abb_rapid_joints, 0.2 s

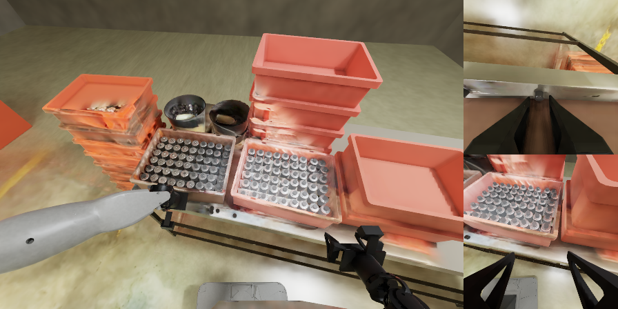R joints 57 -29 -5 146 -34 -29 -26, 282 -276 166, 80 -3 -60, -3 -100 1, 89. L joints 49 67 -90 -111 -71 -27 45, 450 276 22, 29 -4 -96, 12 99 0, 33. Torso joints -275. Base. Camera 159 60 743, 60 0 -80, 0 -100 0
T_ROB_R: MoveAbsJ [57.5,-28.7,-4.9,145.5,-33.8,-29.5,-25.7], vmax, fine, tool0;
T_ROB_R: g_MoveTo 89.3;
T_ROB_L: MoveAbsJ [49.0,66.9,-89.6,-111.4,-71.3,-26.9,45.1], vmax, fine, tool0;
T_ROB_L: g_MoveTo 32.6;
Set_torso [-275.0];
Set_base [0.0,0.0,0.0];

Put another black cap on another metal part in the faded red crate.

T_ROB_L: MoveAbsJ [48.8,66.6,-89.7,-110.9,-71.8,-26.7,44.7], vmax, fine, tool0;
T_ROB_L: g_MoveTo 33.1;
Set_base [-0.1,0.0,0.0];
